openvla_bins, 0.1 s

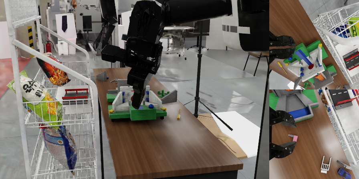R 2 -46 1447, -30 91 28, 22 -22 95, 50. L 10 52 982, -7 69 72, 39 -65 65, 4. Camera 438, 0 -96 -29

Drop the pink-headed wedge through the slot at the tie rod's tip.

128 129 130 129 134 128 140 128 128 128 128 128 128 9
